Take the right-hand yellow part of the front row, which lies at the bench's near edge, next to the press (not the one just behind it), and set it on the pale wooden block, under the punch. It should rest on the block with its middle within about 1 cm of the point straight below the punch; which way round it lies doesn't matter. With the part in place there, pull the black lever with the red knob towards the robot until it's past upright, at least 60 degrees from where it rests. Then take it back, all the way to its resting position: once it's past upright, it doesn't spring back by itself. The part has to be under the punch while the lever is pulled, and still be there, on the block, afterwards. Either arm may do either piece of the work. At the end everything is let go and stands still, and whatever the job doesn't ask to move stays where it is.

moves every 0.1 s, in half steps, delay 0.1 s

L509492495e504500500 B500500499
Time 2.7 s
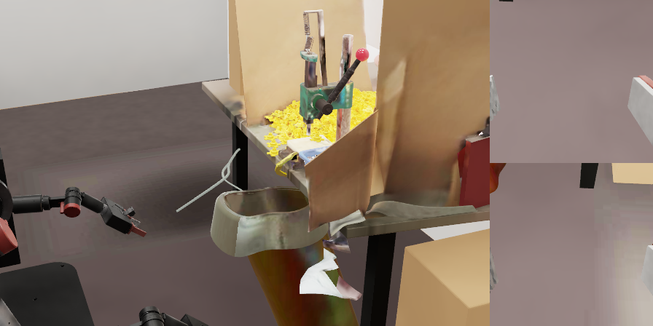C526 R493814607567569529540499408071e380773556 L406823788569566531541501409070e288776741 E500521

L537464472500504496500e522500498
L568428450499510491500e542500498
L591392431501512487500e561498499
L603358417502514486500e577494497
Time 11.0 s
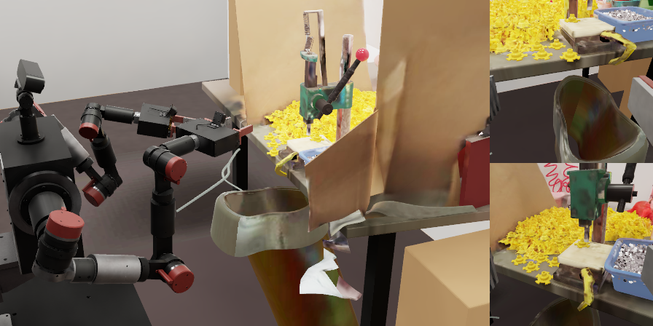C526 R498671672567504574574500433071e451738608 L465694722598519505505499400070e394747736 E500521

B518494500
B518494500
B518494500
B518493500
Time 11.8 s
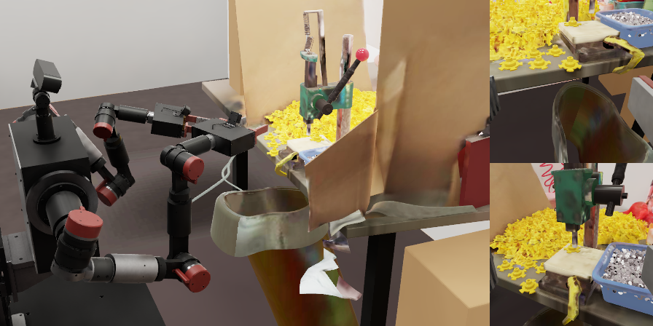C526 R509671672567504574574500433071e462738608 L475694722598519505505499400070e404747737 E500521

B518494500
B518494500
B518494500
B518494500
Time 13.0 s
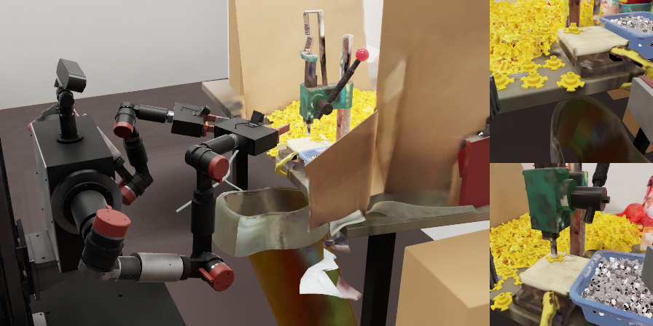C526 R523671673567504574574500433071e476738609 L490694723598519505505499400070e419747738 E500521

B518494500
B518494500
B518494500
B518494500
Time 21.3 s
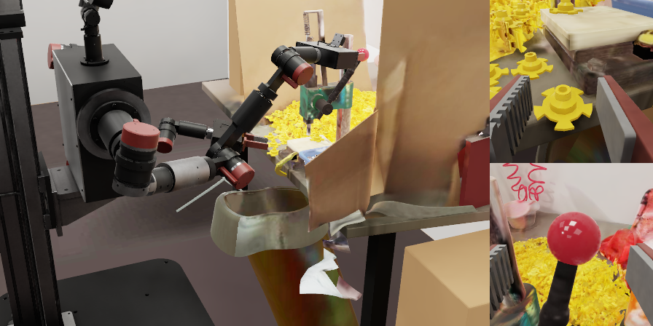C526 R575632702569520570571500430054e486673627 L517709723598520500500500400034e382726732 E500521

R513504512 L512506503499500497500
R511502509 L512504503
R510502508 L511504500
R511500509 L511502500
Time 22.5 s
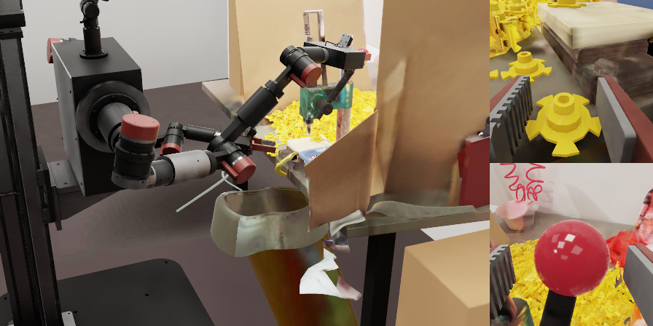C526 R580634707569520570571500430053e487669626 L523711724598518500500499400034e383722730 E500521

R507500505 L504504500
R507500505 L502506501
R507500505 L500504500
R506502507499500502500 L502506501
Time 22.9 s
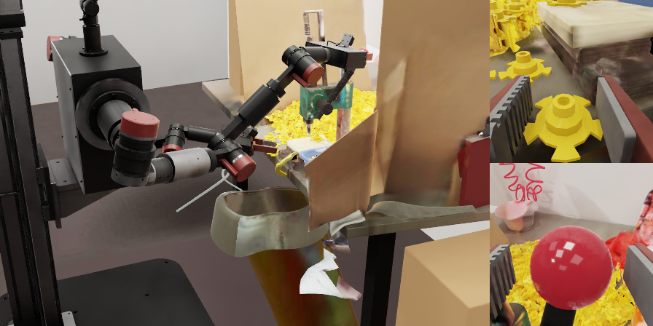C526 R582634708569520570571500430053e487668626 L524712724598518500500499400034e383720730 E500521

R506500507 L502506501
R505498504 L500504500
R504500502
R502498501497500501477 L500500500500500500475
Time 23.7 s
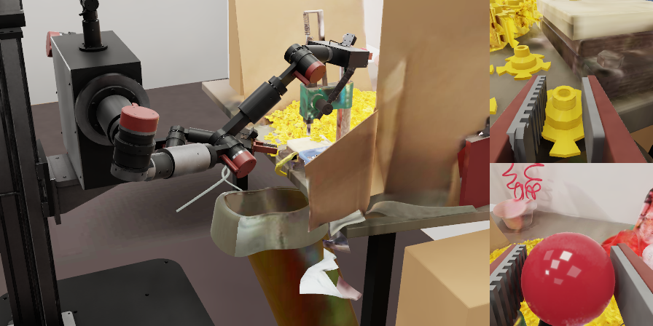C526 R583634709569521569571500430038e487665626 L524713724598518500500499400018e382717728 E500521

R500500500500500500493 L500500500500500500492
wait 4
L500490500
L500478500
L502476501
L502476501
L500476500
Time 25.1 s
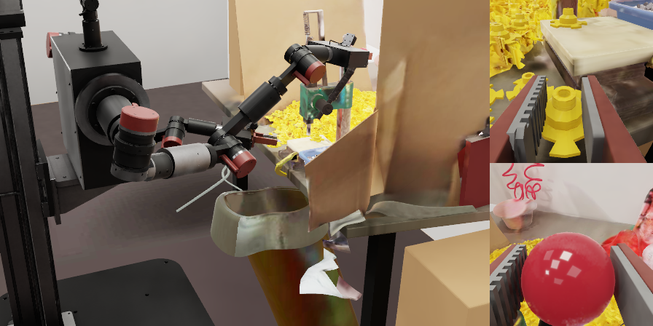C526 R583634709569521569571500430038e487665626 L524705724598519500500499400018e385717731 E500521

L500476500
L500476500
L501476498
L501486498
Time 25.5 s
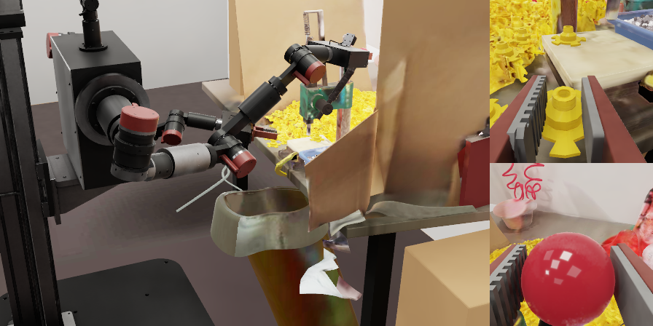C526 R583634709569521569571500430038e487665626 L524700724598519500501499400018e387717732 E500521

L500494500
hold
hold
hold
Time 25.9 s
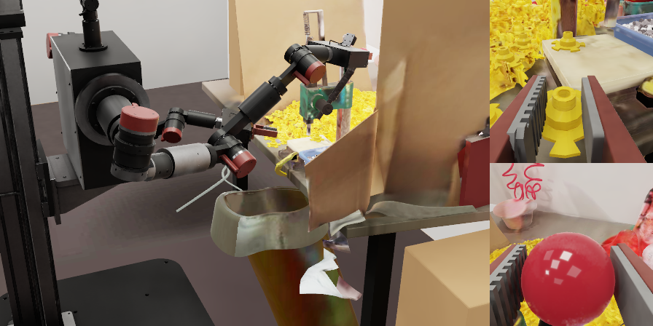C526 R583634709569521569571500430038e487665626 L524700724598519500501499400018e388717732 E500521

hold
L509500493
L518500488
L521498487
L521496485
L521496485
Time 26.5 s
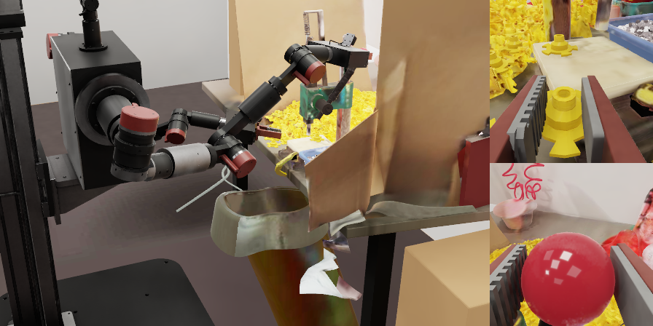C526 R583634709569521569571500430038e487665626 L528699721598519500500499400018e391716729 E500521

L521498485
L521498485
L521496485
L521498487502500501490
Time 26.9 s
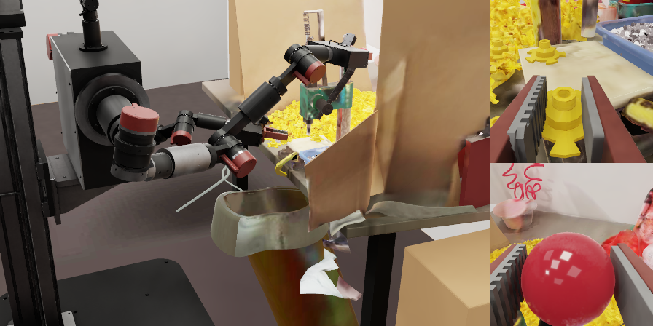C526 R583634709569521569571500430038e487665626 L533699717598519500500499400018e395715726 E500521

L521498487
L521496485
L521498487
L513498495
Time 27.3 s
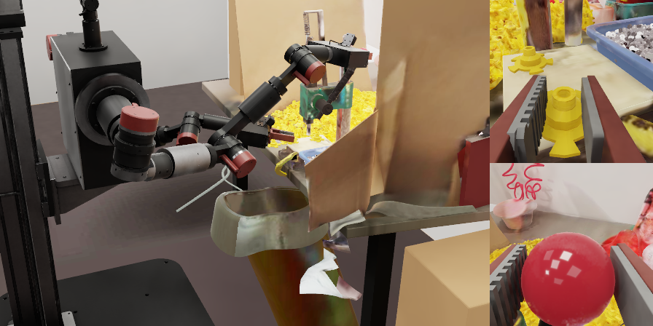C526 R583634709569521569571500430038e487665626 L537699714598519500500500400018e399713724 E500521

L512498496
L517502496
L515500495
L514500497
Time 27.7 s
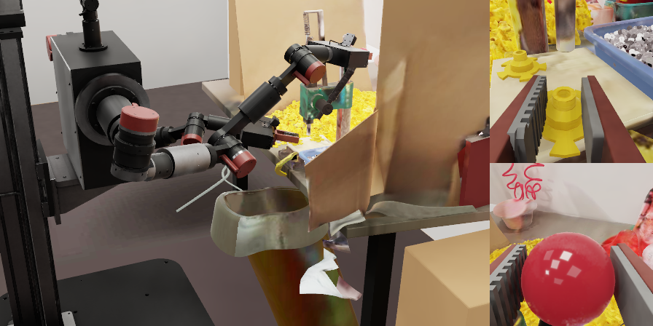C526 R583634709569521569571500430038e487665626 L540700713598519500500500400018e402712723 E500521

L513502499
L513500499
L511500500
L509500499
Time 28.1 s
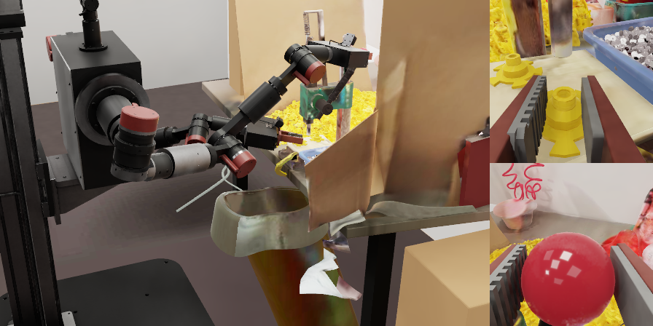C526 R583634709569521569571500430038e487665626 L543700713598519500500500400018e404711722 E500521

L509502499
L508502501
L508502501
L509502499
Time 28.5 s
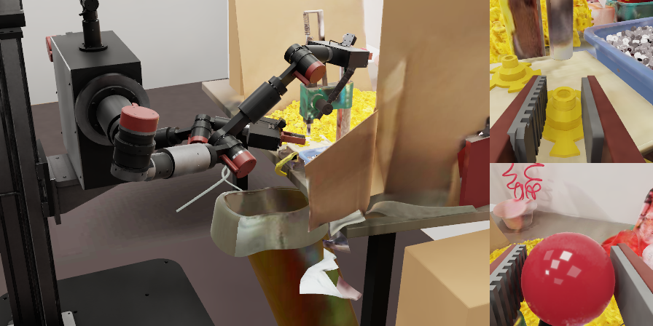C526 R583634709569521569571500430038e487665626 L545701713598519500500500400018e405711722 E500521

L508502501
L506500500
L506502500
L508502501
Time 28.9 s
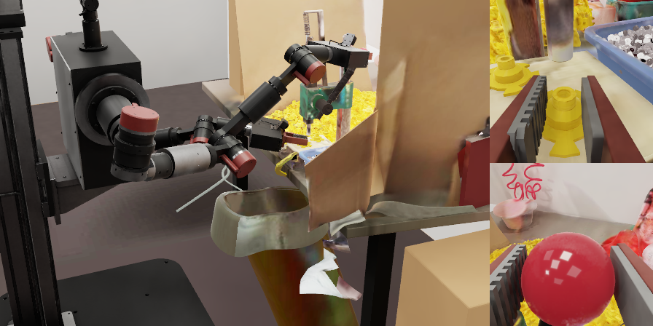C526 R583634709569521569571500430038e487665626 L546701713598519500500500400018e406710722 E500521

L508502501
L507502499
L507502499
L504502500
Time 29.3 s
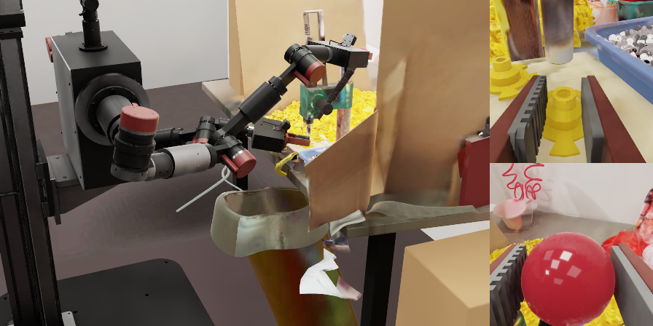C526 R583634709569521569571500430038e487665626 L548702713598519500500500400018e407710721 E500521

hold
hold
hold
hold
L500500500500500500514
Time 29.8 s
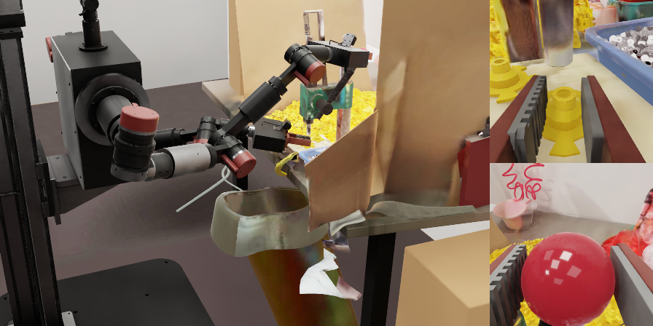C526 R583634709569521569571500430038e487665626 L548702713598518500500500400018e407709721 E500521

L500500500500500500507
hold
hold
hold
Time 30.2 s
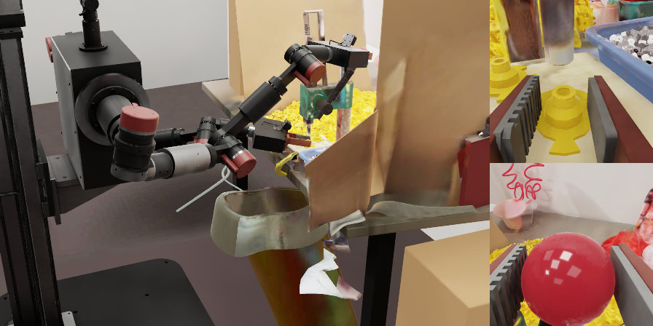C526 R583634709569521569571500430038e487665626 L548702713598519500500500400025e407709721 E500521

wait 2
L491492501500500500508
L485486500500500500508
L480490501
L474496500
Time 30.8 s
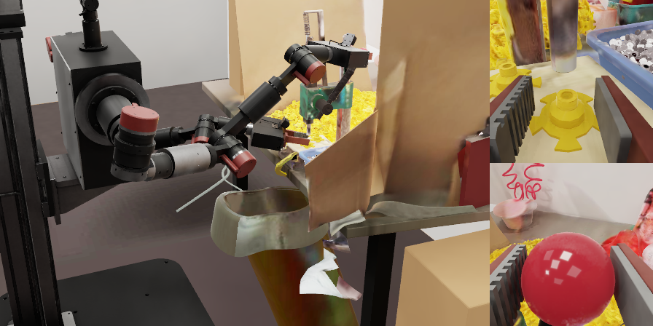C526 R583634709569521569571500430038e487665626 L546700714598519500500500400032e406710722 E500521

L474496500
L477498499
L485500500
L487496499
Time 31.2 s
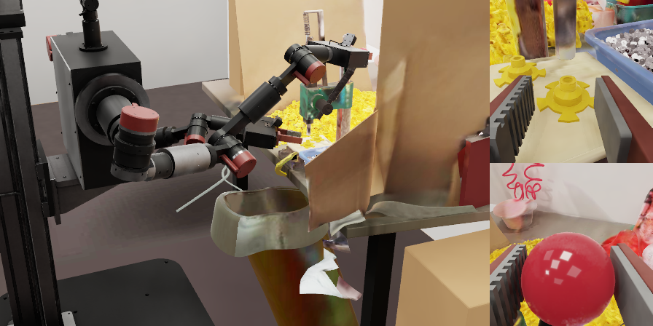C526 R583634709569521569571500430038e487665626 L541700714598519500500500400032e402712722 E500521

L485492500
L485492500
L485488500
L483484500
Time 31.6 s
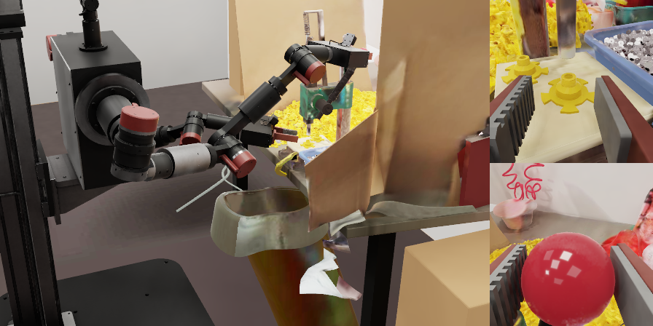C526 R583634709569521569571500430038e487665626 L538697714598519500500500400032e400713723 E500521

L485482500
L486480498
L486478498
L487478501
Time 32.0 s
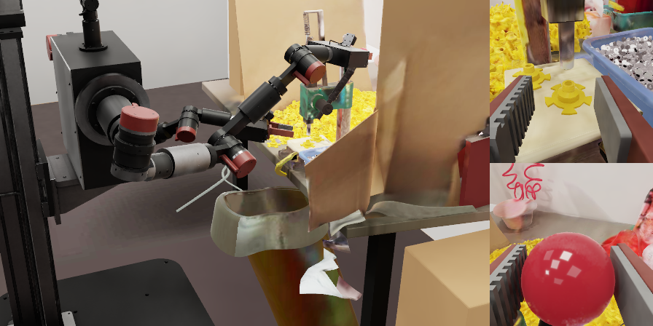C526 R583634709569521569571500430038e487665626 L535694713598519500500500400032e400713723 E500521

L494488500
hold
hold
hold
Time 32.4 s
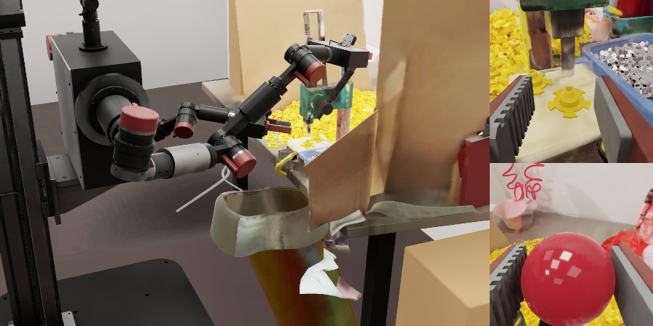C526 R583634709569521569571500430038e487666626 L533691714598518500500500400032e399713723 E500521

hold
R492492499505500493490
R483484495507500488490
R480484492506502485490
R479486494506502485490
R479486494506500485490
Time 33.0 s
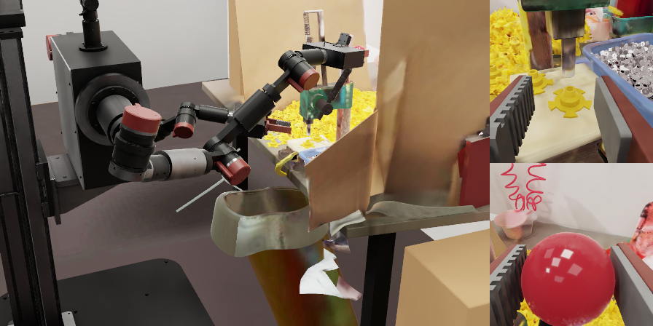C526 R579631708571511570570496429038e483672625 L533691714598518501501500400032e399713723 E500521

R480488492504500484490e490534487
R480488492506500485490e492534484
R480490492506500485490
R478488491506500485490
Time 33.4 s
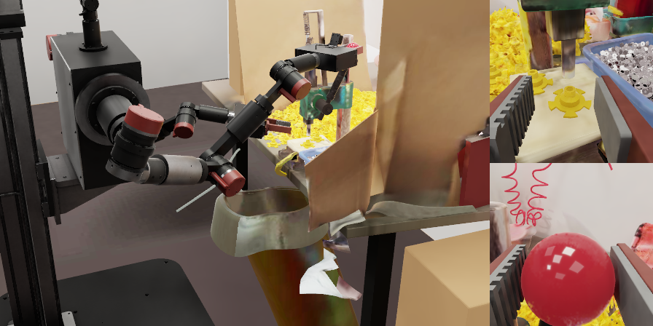C526 R575629706571501570570491429038e480678623 L533691714598518501501500400032e399713723 E500521

R478490491506500485490
R477492493506500485490
R477492493505500487490
R478492491506500485490
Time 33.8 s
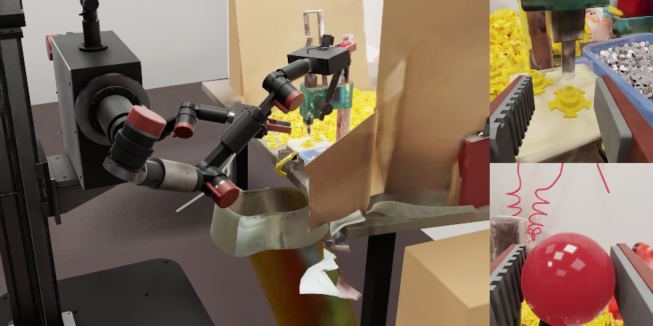C526 R570626704571488570568486428038e477685620 L533691714598518501501500400032e399713723 E500521

R476492490506500485490
R476494490506500485490
R476494490506500485490
R478496491506500485490
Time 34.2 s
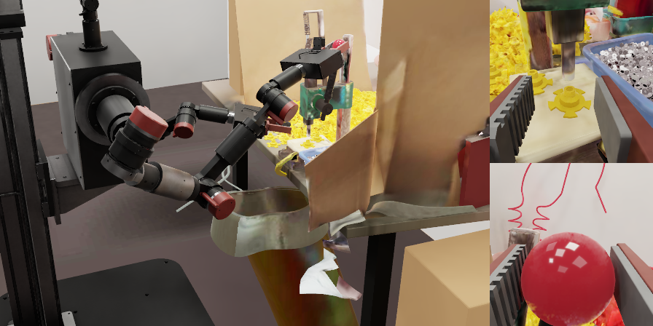C526 R564625702569477569566481428038e475691615 L533691714598518500501500400032e399713723 E500521

R477496493506500485490
R476498490506500485490
R476496490504500484490
R476498490504500484490
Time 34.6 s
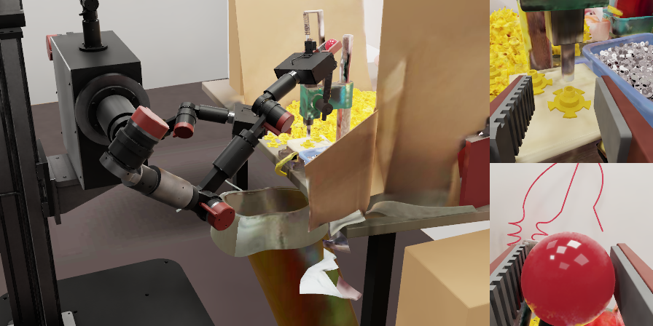C526 R559624700565466568564476427038e475697609 L533691714598518500500500400032e399713723 E500521

R476498490506500485490
R476500490506500485490
R476500490506500485490
R476500490506500485490
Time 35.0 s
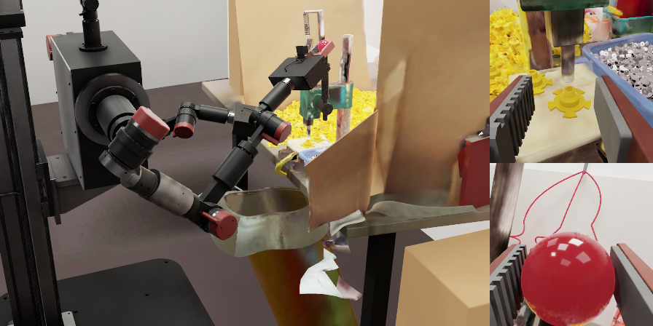C526 R555624699561457566561473426038e476700603 L533691714598518500500500400032e399713723 E500521

R476502490506500485490
R476502490506500485490
R476502490506500485490
R476504490506500485490
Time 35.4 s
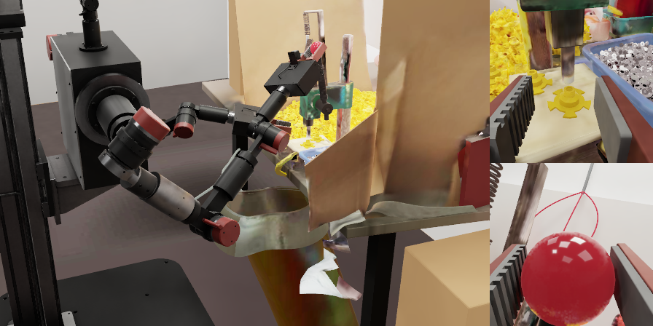C526 R549625697556448564558469424038e477703597 L533691714598518500500500400032e399713723 E500521

R478504491506500485490
R487502495503500493490
R489502495503500493490
R483504495505500489490
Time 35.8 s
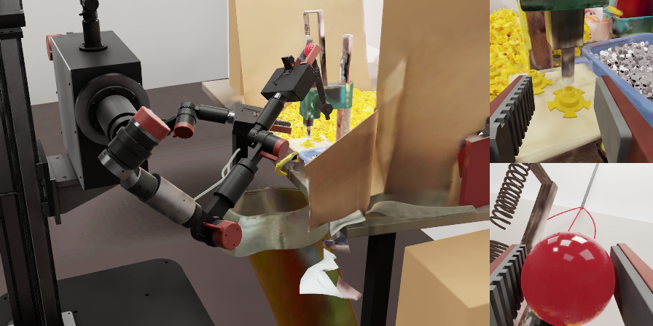C526 R545626695551440562554466423038e478705593 L533691714598518500500500400032e399713723 E500521

R485504494504500491490
R487502495503500493490
R487502495504500491490
R487504495504500491490
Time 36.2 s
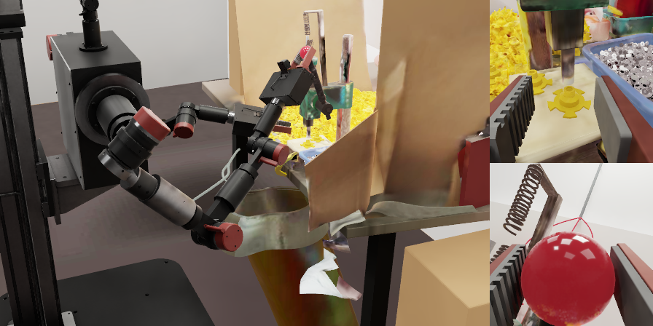C526 R542627694546435560552465422038e479705591 L533691714598518500500500400032e399713723 E500521

R489502495502500494490
R491502496502500494490
R491502496502498494490
R493502497502498494490
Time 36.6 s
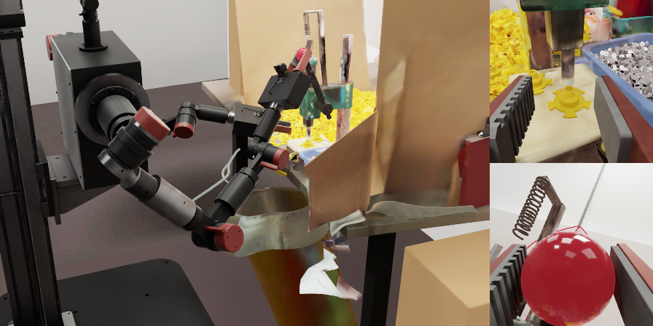C526 R540628693544432559550464422038e479706589 L533691714598518500500500400032e399713723 E500521

R493502497502500494490
R493502497502500494490
R493502497
R493502497502500496490
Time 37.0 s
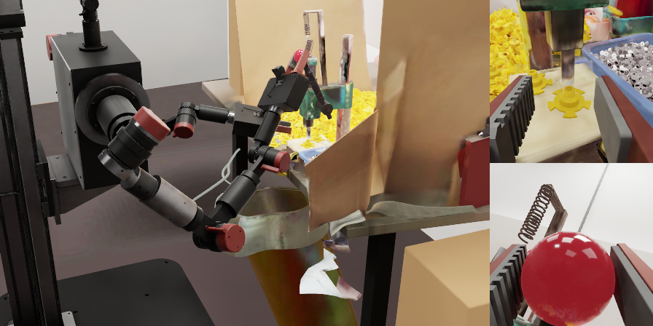C526 R538629693541430558549463421038e480706588 L533691714598518500500500400032e399713723 E500521

R493500497502500494490
R493502497502500494490
R493502497502500494490
R493502497
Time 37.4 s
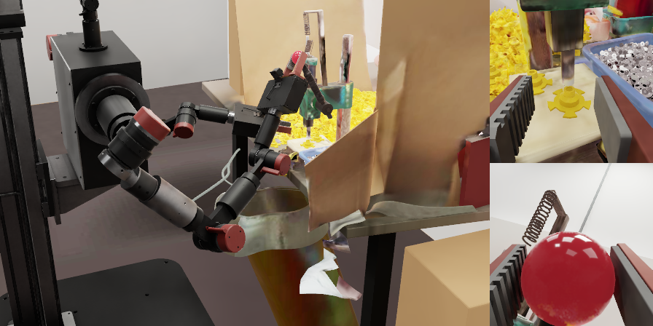C526 R536629692538427557547462421038e480706588 L533691714598518500500500400032e399713723 E500521

R493502497502500494490
R494500498
hold
hold
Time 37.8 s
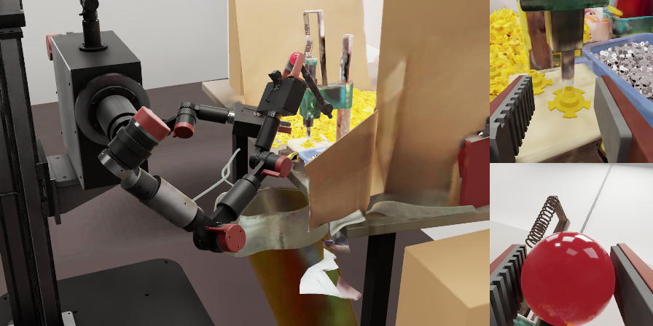C526 R536630692536426557546462420038e480706588 L533691714598518500500500400032e399713723 E500521

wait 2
R510492502497498507490
R519486506495498513490
R511492505497500507490
R513492505496500509490
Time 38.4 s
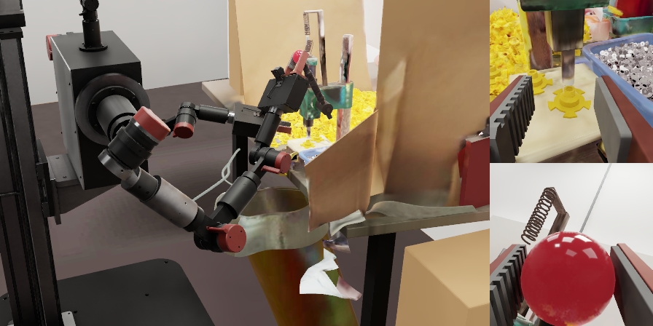C526 R538629693539430559549462422038e480706588 L533691714598518501501500400032e399713723 E500521

R521490506494500515490
R523490507494500515490
R522490509496500516490
R522492509496500516490
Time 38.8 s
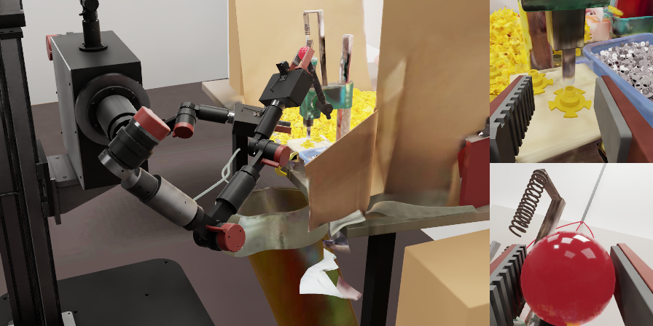C526 R543627694547437562553465423038e480705590 L533691714598518501501500400032e399713723 E500521

R522492509494500515490
R523492507494500515490
R525494508494500515490
R524494510494500515490
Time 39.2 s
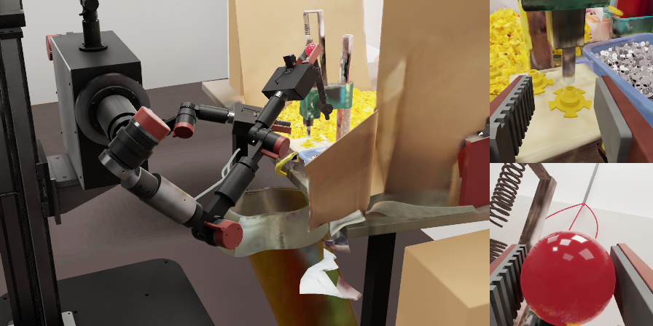C526 R548625696554446564558468425038e478704595 L533691714598518501501500400032e399713723 E500521

R524494510496500516490
R522496509494500515490
R522496509494500515490
R524498510496500516490
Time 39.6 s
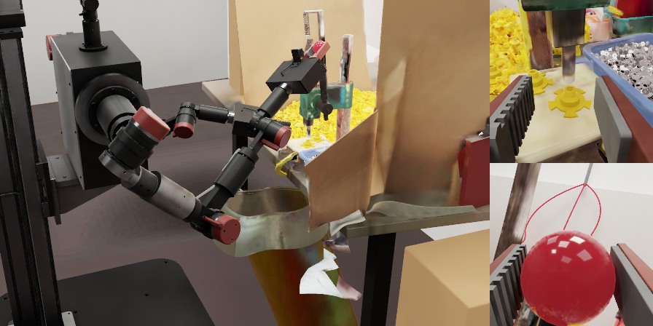C526 R553624698560455567561472426038e477701601 L533691714598518501501500400032e399713723 E500521

R524498510494500515490
R524498510494500515490
R524500510494500515490
R524500510494500515490
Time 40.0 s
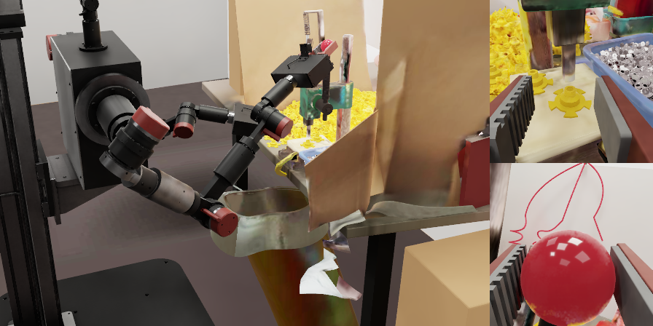C526 R558624700564464568564476427038e476698607 L533691714598518501501500400032e399713723 E500521

R522502509494500515490
R521502511494500515490
R523502512494500515490
R524504510494500515490
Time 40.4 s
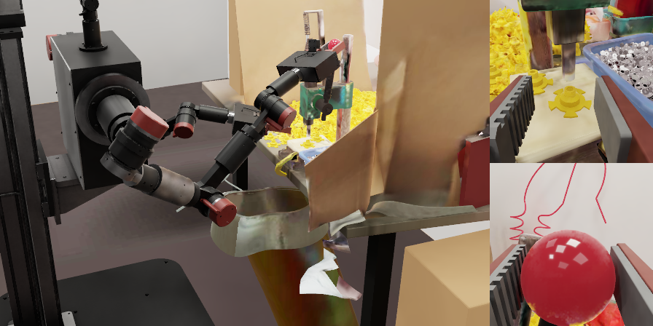C526 R564625702568476570567481428038e476692614 L533691714598518501501500400032e399713723 E500521

R522504509494500515490
R522504509494500515490
R522506509494500515490
R521508511494500515490
